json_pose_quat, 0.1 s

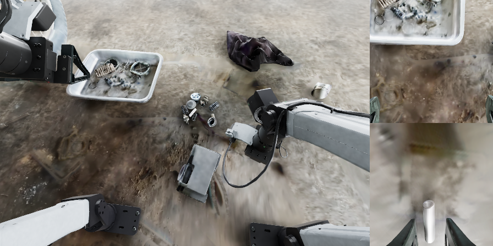R 235 -180 18, -1 -3 -100, 92 -40 0, 27. L 272 298 310, 46 0 -89, 1 -100 1, 98. Camera 52 -2 562, 44 10 -89, 11 -99 -5
{"right": {"position": [0.235, -0.180, 0.018], "rotation": [0.009, 0.836, 0.548, -0.014], "gripper": 0.027}, "left": {"position": [0.272, 0.298, 0.310], "rotation": [0.001, 0.971, 0.007, 0.238], "gripper": 0.098}}

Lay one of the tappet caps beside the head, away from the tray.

{"right": {"position": [0.237, -0.179, 0.022], "rotation": [0.010, 0.836, 0.549, -0.010], "gripper": 0.028}, "left": {"position": [0.273, 0.298, 0.310]}}
